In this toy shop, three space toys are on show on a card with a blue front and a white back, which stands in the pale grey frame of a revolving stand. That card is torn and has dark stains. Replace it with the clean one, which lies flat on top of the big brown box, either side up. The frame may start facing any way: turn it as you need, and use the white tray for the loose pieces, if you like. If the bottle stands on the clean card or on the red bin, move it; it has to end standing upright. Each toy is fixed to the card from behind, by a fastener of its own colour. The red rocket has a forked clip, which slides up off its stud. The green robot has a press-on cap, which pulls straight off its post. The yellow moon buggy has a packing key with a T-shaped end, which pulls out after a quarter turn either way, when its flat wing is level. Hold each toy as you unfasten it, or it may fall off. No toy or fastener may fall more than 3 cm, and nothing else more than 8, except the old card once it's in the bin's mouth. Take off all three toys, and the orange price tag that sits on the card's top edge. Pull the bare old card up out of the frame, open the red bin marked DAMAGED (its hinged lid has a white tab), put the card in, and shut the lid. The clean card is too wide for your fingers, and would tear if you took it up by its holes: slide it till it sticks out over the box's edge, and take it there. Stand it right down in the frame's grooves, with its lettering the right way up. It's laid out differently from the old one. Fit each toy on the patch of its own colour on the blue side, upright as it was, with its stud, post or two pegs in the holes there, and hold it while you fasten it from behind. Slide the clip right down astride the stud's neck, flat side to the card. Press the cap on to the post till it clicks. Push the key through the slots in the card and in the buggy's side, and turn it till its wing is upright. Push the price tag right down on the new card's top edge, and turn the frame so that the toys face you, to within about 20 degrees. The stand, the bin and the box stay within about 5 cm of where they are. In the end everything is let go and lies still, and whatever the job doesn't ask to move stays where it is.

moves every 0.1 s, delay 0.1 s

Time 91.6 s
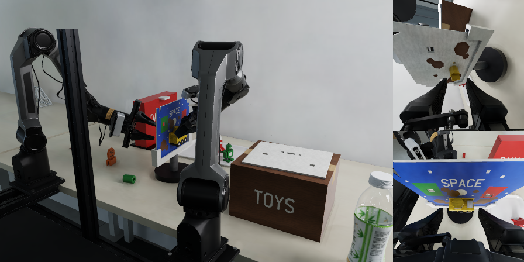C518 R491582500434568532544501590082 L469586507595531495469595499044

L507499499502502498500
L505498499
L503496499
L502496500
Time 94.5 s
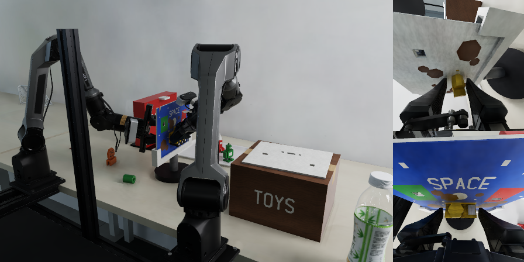C518 R486588503434568532546502589082 L481587507598520494480598501044

L499502500
L500501500
hold
R500500500500500500495 L500500500500500500495
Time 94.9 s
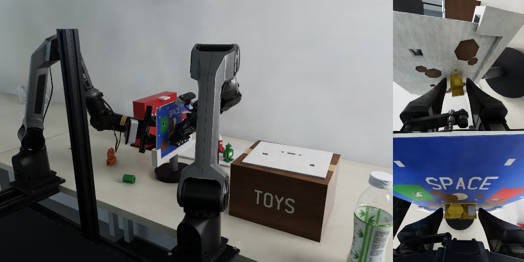C518 R486588503434568533546501589082 L481588507598521495479598501044

R500500500500500500495 L500500500500500500495
R500500500500500500493 L500500500500500500493
R500500500500500500493 L500500500500500500493
R500500500500500500493 L500500500500500500493
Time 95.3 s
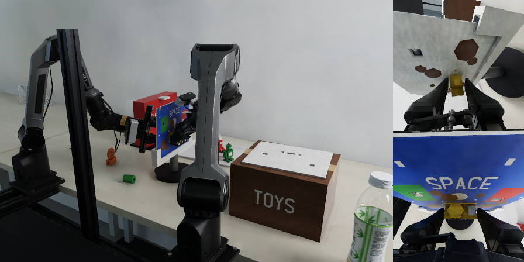C518 R486588503434568533546501589076 L481588507598521495479598501038

R500500500500500500493 L500500500500500500493
R500500500500500500493 L500500500500500500493
R500500500500500500493 L500500500500500500493
R500500500500500500493 L500500500500500500493
